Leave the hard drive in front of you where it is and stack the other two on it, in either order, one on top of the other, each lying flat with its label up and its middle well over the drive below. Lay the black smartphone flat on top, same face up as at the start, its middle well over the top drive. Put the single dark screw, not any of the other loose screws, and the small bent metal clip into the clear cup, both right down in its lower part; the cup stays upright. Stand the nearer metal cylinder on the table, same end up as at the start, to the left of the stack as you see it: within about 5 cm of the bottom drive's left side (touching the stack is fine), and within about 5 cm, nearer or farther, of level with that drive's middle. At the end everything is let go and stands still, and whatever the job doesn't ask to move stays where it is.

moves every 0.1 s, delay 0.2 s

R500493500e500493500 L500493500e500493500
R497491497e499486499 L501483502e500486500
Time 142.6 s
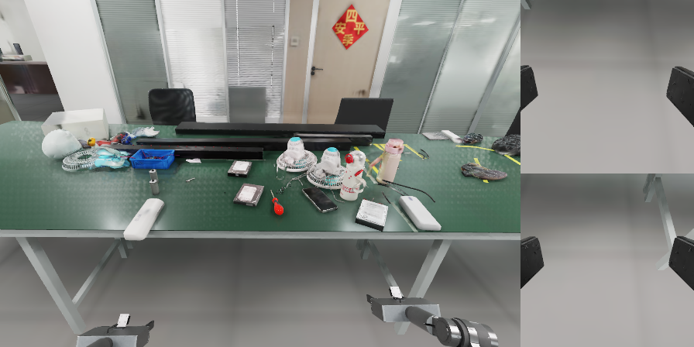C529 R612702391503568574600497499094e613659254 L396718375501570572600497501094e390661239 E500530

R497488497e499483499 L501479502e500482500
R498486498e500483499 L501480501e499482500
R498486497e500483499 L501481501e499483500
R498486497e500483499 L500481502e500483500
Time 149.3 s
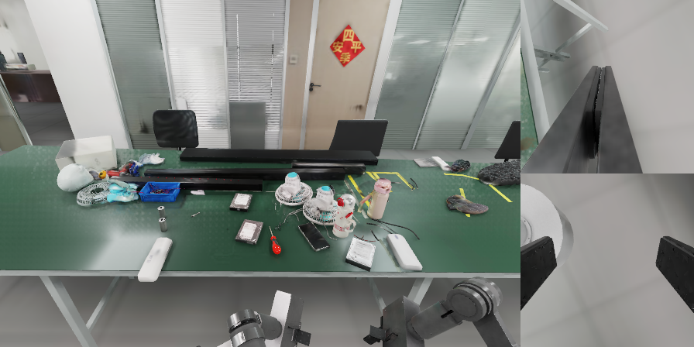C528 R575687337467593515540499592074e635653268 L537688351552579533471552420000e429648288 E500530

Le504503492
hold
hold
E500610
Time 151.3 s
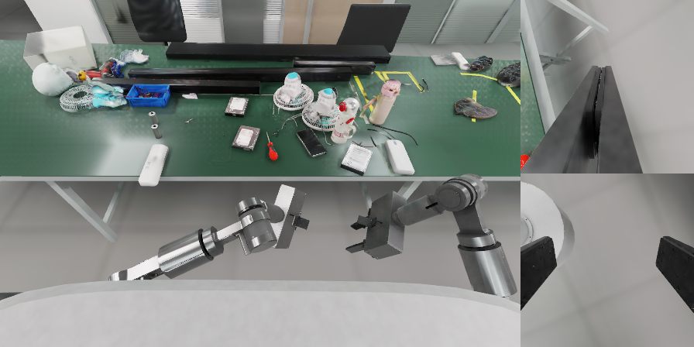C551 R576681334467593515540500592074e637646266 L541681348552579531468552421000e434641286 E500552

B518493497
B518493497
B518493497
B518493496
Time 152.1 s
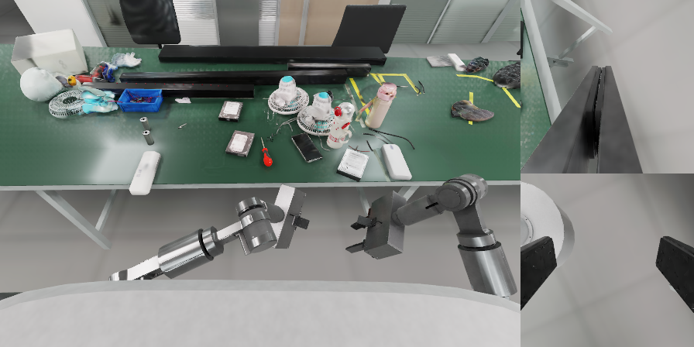C551 R575683331467593515540500592074e635648262 L540683345552579531468552421000e433642283 E500552

B518493497
B518493497
B518493497
B518493497
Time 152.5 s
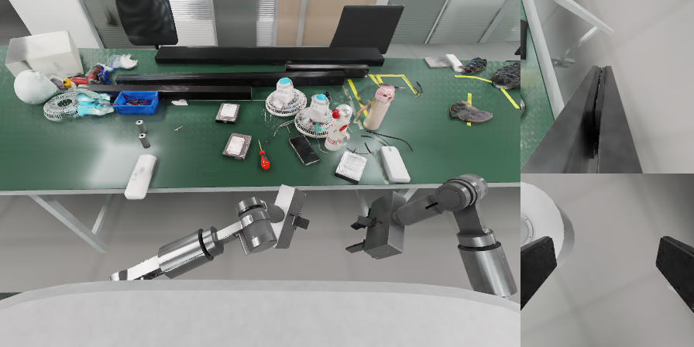C551 R573686335467593515540500592074e633651267 L537686349552579531468552421000e430646287 E500552

B518493496
B518493496
B518493497
B518494497
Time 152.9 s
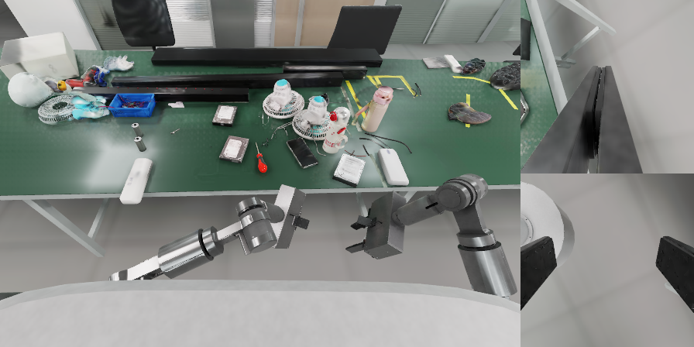C550 R575681330467593515541500591074e635647261 L540682344552579531467552421000e432641283 E500552

B518494497
B518493497
B518493496
B518493496
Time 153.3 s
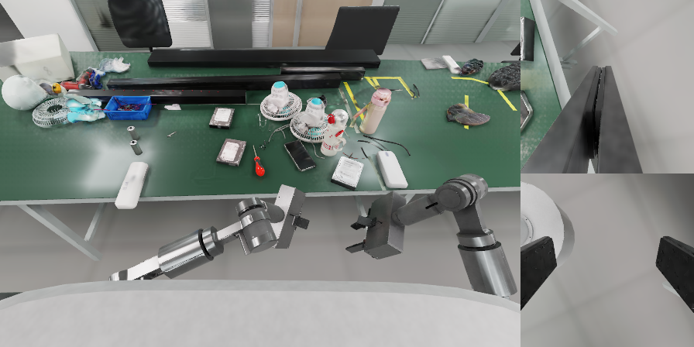C551 R575680328467593515540500591074e635645259 L540680343552579531467552421000e433640281 E500552

B518493496
B518493497
B518493497
B518493497
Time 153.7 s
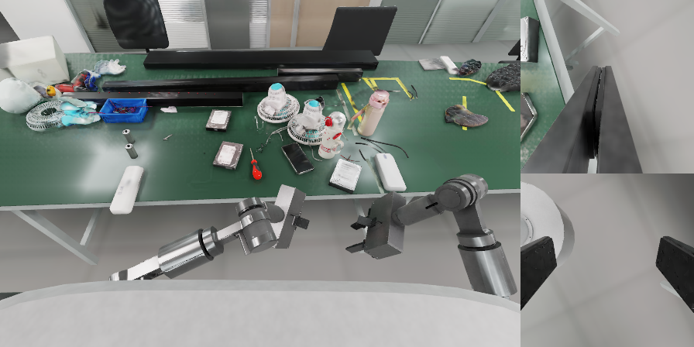C550 R572681334467593515540500592074e632647265 L536681348552579531467552421000e429641287 E500552

B518493497
B518493497
B518493496
B518493496
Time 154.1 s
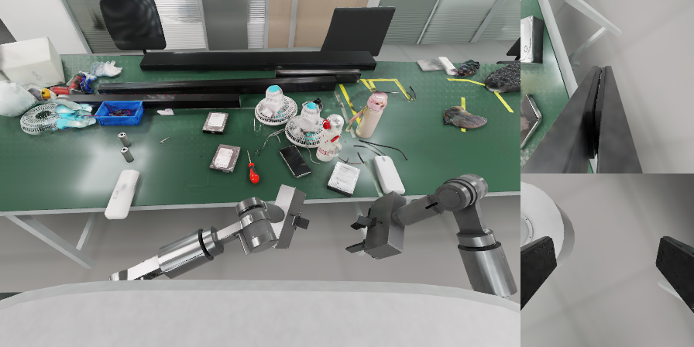C551 R574683333467593515540500592074e634648265 L538683347552579532468552421000e431642285 E500552

B518493497
B518493497
B518493497
B518493496
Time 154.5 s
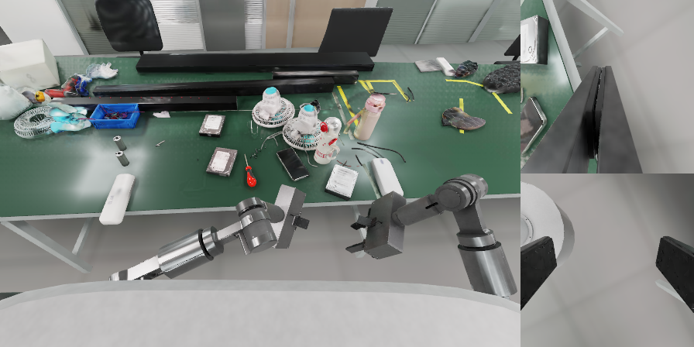C552 R575683331467593515540500592074e635648263 L539683346552579531468552421000e432643284 E500552

B518493496
B518493497
B518494497
B518494497
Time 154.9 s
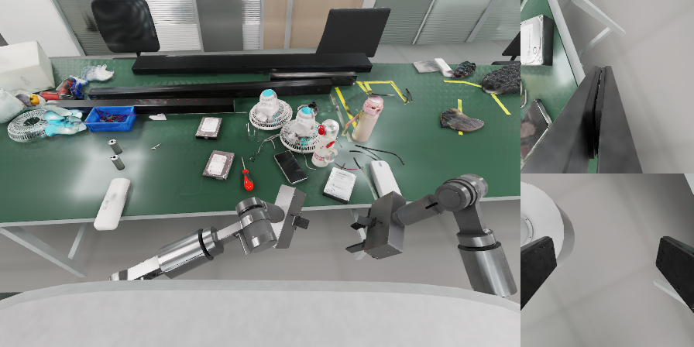C551 R574682336467593514539500592074e635647268 L538682350552579532468552421000e432642287 E500552

B517494497
B517493497
B517493497
B518493496
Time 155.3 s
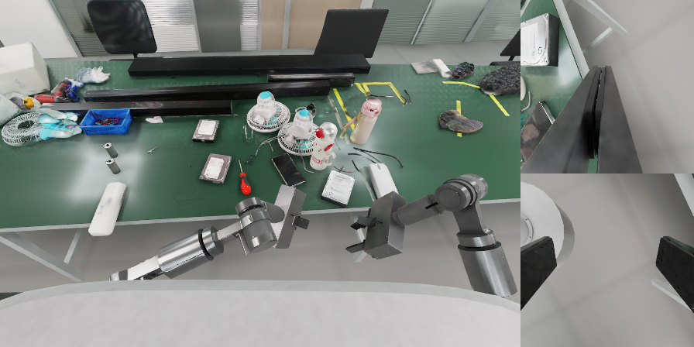C551 R575682333467593514539500592074e637648265 L540683346551579532469552421000e434642283 E500552

B518493496
B518493496
B518493497
B518493497
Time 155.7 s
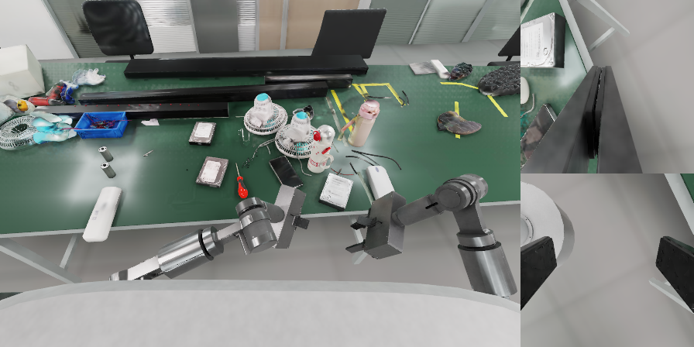C551 R571681335467593515540500591074e631646266 L536681349552579531467552421000e428641287 E500552

B518493497
B518493497
B518493497
B518493496
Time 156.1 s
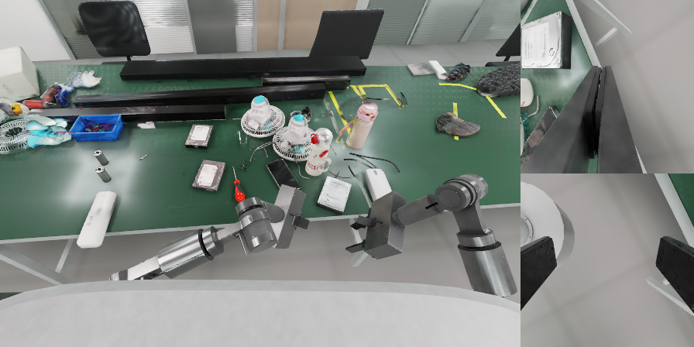C551 R569682335467593514539500592074e630648266 L534683348552579532468552421000e427642286 E500552

B518493496
B518493497
B518493497
B518493497
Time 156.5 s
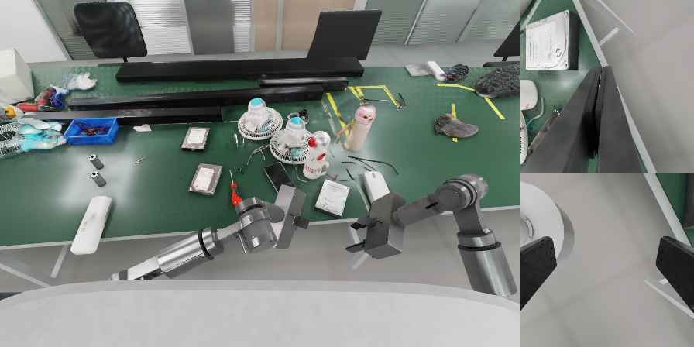C551 R578683337467593514539500592074e639648269 L542683351552579532469552421000e436643288 E500552

B518493497
B518493496
B518494496
B518494497
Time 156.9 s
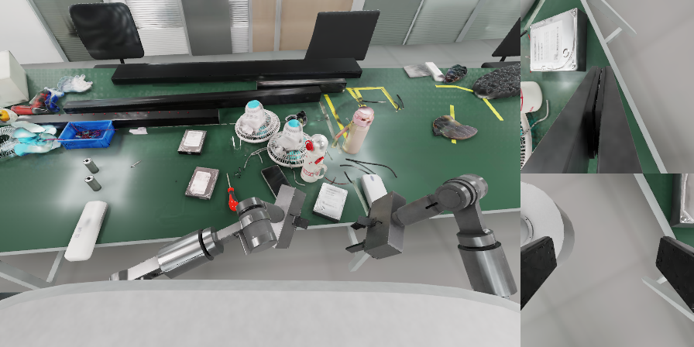C552 R572684334467593515540500592074e632650265 L537685348552579531468552421000e430644286 E500552

B518494497
B518493497
B518493497
B518493497
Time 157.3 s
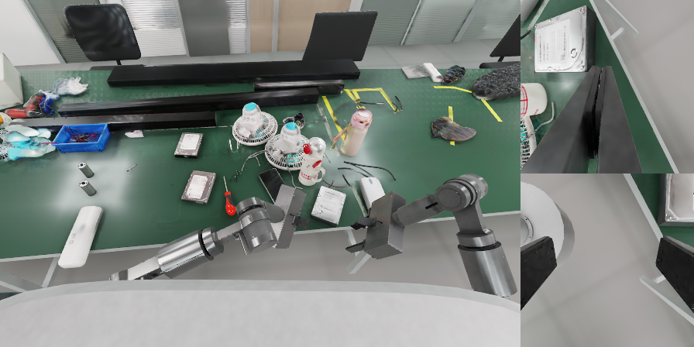C551 R574682334467593515540500592074e635647265 L539682348552579532468552421000e432642285 E500552

B518493496
B518493496
B518493497
B518493497
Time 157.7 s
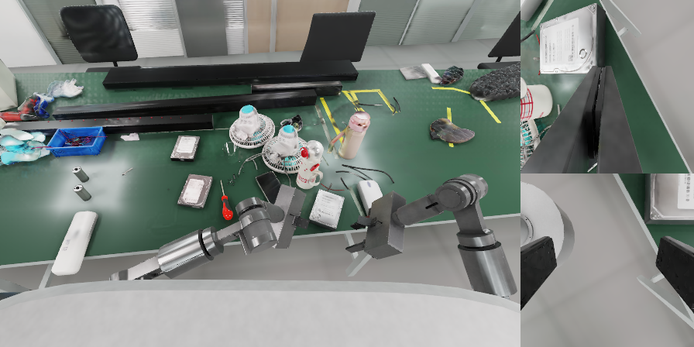C551 R571683334467593515540500592074e631648266 L535683349552579531468552421000e428643287 E500552

B518493497
B518493497
B518493496
B518493496
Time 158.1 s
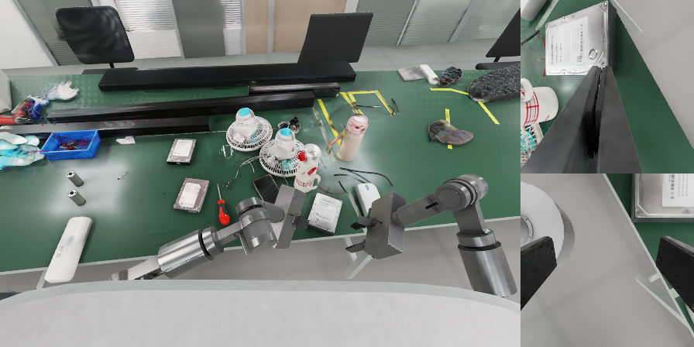C550 R572679335467593515541500591074e631645265 L536680349552579531467552421000e429639288 E500552

B518493497
B518493497
B518494497
B518494497
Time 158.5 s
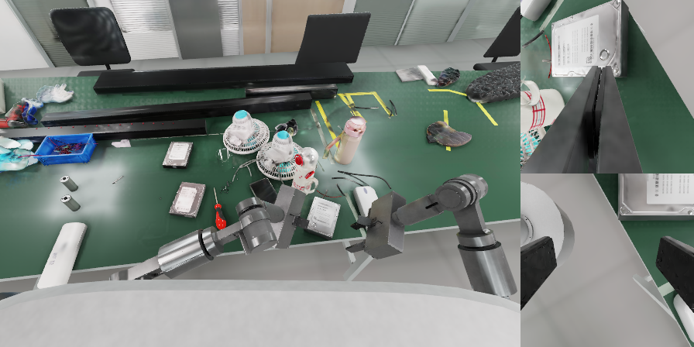C550 R575682335467593514539500592074e636647267 L540682349552579532468552421000e433642286 E500552

B518494496
B518493496
B518493497
B518493497
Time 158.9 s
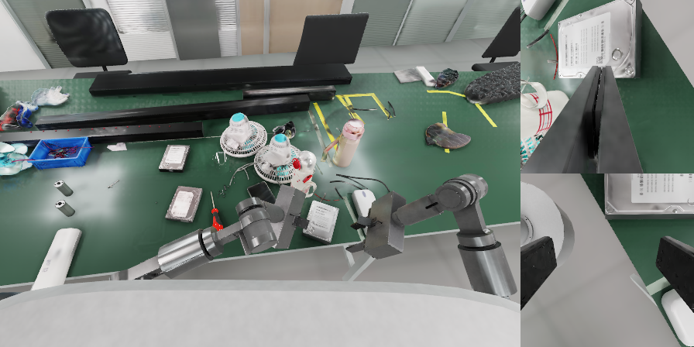C550 R573683337467593514539500592074e634648269 L538683351552579532468552421000e431642288 E500552

B513495498
B508497498
hold
hold
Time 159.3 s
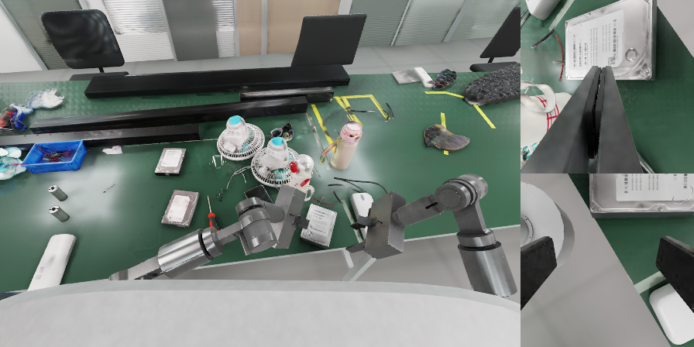C550 R572678337467593514539500592074e633644269 L537679351552579532468552421000e430638288 E500552

hold
hold
R500500508 L501501508
R500501516 L502502515
R499504527500499500500 L503504525501499499500
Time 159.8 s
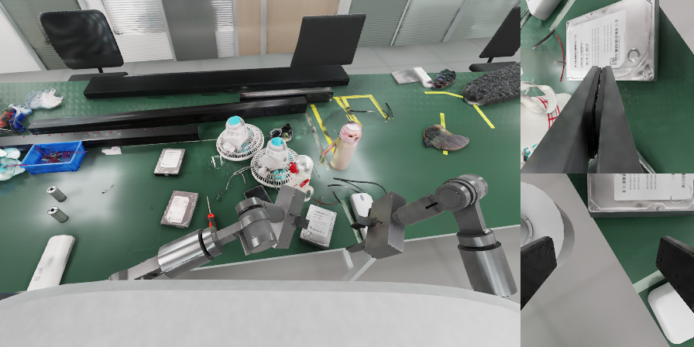C550 R572678337467593514539500592074e633643270 L537679351551580532468552421000e430638288 E500552

R499506535 L504508533e508489511
R499510527 L503511524
R499513516 L502513514
R499511507 L501511507
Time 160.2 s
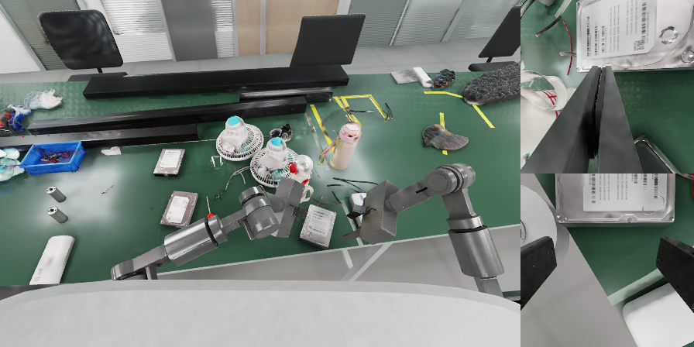C550 R572681349467593514538500593074e631642276 L537682362552579533469553421000e432635292 E500552

R500508502 L501508501
R500504500 L501503500
hold
hold
